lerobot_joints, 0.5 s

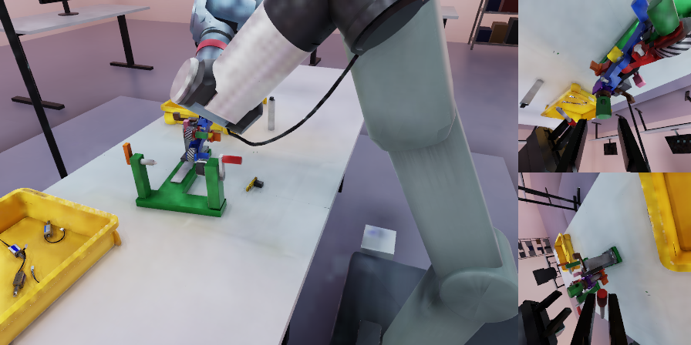R joints -67 -83 72 -91 38 -35 101, 409 -221 190, 24 66 -72, -29 -65 -70, 13. L joints -66 13 -40 -100 24 95 -117, 386 -91 220, 39 -28 -88, 64 76 5, 39. Camera -87 676 538, 33 -77 -54, -92 -39 -1
{"right_j1.pos": -66.7, "right_j2.pos": -83.0, "right_j3.pos": 72.2, "right_j4.pos": -90.8, "right_j5.pos": 37.6, "right_j6.pos": -34.7, "right_j7.pos": 100.9, "right_grip.pos": 30, "left_j1.pos": -66.2, "left_j2.pos": 12.7, "left_j3.pos": -40.3, "left_j4.pos": -100.4, "left_j5.pos": 23.8, "left_j6.pos": 94.8, "left_j7.pos": -116.6, "left_grip.pos": 86}

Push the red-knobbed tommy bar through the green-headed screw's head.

{"right_j1.pos": -73.2, "right_j2.pos": -67.0, "right_j3.pos": 72.1, "right_j4.pos": -70.2, "right_j5.pos": 34.2, "right_j6.pos": -40.7, "right_j7.pos": 109.3, "right_grip.pos": 0, "left_j1.pos": -66.2, "left_j2.pos": 12.7, "left_j3.pos": -40.3, "left_j4.pos": -100.4, "left_j5.pos": 23.9, "left_j6.pos": 94.8, "left_j7.pos": -116.6, "left_grip.pos": 85}
